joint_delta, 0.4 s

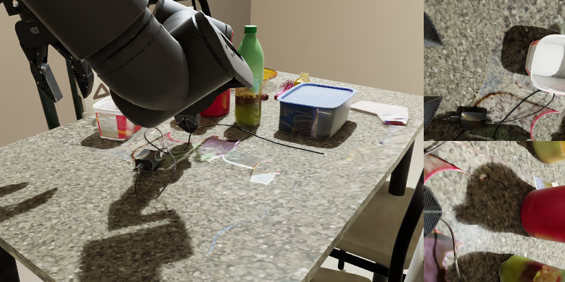R joints -36 -17 45 -91 -59 57 -31, 543 12 41, 56 30 -77, 47 -88 0, 2. L joints -89 51 -116 -151 149 -43 72, 300 100 153, 24 -8 -97, 46 -87 19, 59. Camera -141 -617 389, 71 59 -38, 64 -77 0

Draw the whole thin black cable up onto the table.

R479497548526491461510498 L500500500500500500500501
